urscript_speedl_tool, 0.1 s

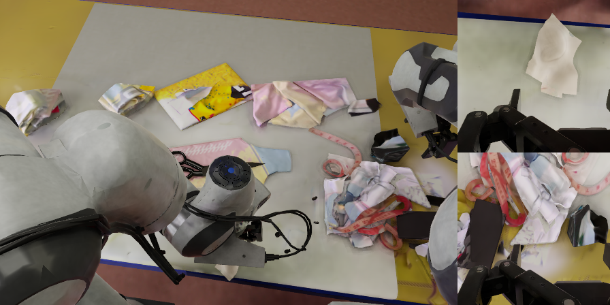R 414 749 478, 0 100 0, -18 0 98, 88. L -1 916 302, 0 100 -1, -100 0 7, 88. Camera 968, 0 86 51, 100 0 0

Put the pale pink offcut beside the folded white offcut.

speedl(in_tool([0.000, 0.000, 0.000, 0.00, 0.00, 0.00]), a=5) # right
rq_move(1) # right
speedl(in_tool([-0.001, -0.003, 0.061, 0.02, -0.04, -0.01]), a=5) # left
rq_move(0) # left
